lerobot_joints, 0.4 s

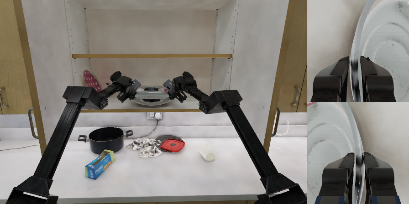R joints 19 46 -58 162 -48 -110, 699 -109 396, 82 3 -57, -40 -67 -62, 9. L joints -17 41 -51 -161 -45 109, 692 134 398, 82 -1 -57, 41 -67 62, 12. Camera -315 17 628, 97 -1 -25, -1 -100 0
{"right_j1.pos": 18.6, "right_j2.pos": 46.4, "right_j3.pos": -58.3, "right_j4.pos": 161.9, "right_j5.pos": -48.4, "right_j6.pos": -109.7, "right_grip.pos": 14, "left_j1.pos": -17.2, "left_j2.pos": 40.6, "left_j3.pos": -50.7, "left_j4.pos": -161.2, "left_j5.pos": -44.8, "left_j6.pos": 109.4, "left_grip.pos": 19}

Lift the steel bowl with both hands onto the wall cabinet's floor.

{"right_j1.pos": 18.1, "right_j2.pos": 46.6, "right_j3.pos": -57.8, "right_j4.pos": 162.4, "right_j5.pos": -48.8, "right_j6.pos": -109.8, "right_grip.pos": 80, "left_j1.pos": -17.0, "left_j2.pos": 40.4, "left_j3.pos": -49.3, "left_j4.pos": -161.7, "left_j5.pos": -44.2, "left_j6.pos": 109.5, "left_grip.pos": 80}
